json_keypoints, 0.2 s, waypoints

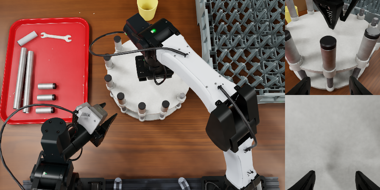R 335 -5 137, 2 -2 -100, 10 -99 3, 47. L 216 132 160, 68 -64 -36, -69 -72 -1, 45. Camera 27 36 915, 30 -1 -95, -1 -100 0
{"right": {"points": [332.6, -1.9, 256.6, 331.5, 28.6, 135.8, 338.1, -38.2, 137.6]}, "left": {"points": [134.4, 208.8, 203.1, 193.6, 108.6, 159.3, 238.1, 155.3, 160.3]}}

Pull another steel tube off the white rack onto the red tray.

{"right": {"points": [334.7, 13.8, 247.5, 333.1, 47.1, 127.3, 334.5, -21.1, 127.7]}, "left": {"points": [131.0, 207.1, 203.0, 190.4, 104.8, 164.6, 235.8, 152.3, 164.3]}}
